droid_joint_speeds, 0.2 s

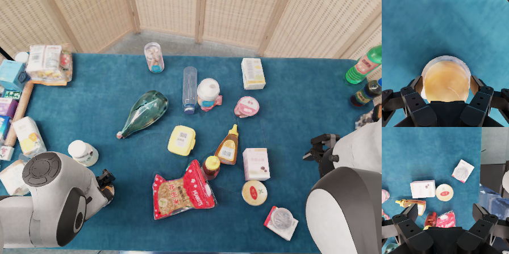R joints 0 -41 -1 -153 0 113 45, 332 -252 312, 1 2 -100, -100 1 -1, 85. L joints -5 0 9 -170 1 170 92, 312 274 37, -1 0 -100, -72 69 1, 73. Camera 228 1 829, 37 0 -93, 5 -100 2

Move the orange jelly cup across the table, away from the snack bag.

[0.00, 0.00, 0.00, 0.00, 0.00, 0.00, 0.00, 0.00, 0.01, 0.00, -0.01, 0.00, 0.01, -0.01, -0.01, 0.62]
